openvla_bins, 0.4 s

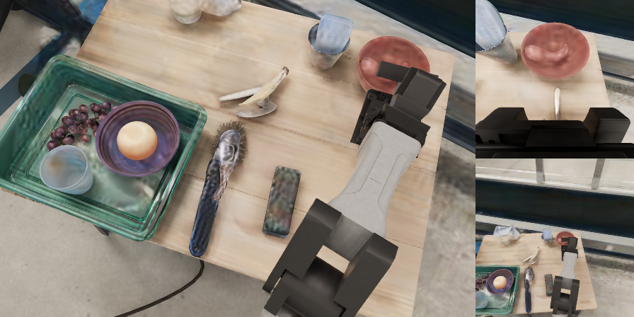R 263 -35 812, 19 -19 96, 95 29 -13, 40. Camera 756, 0 -39 -92

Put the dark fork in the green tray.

119 152 146 109 118 133 129
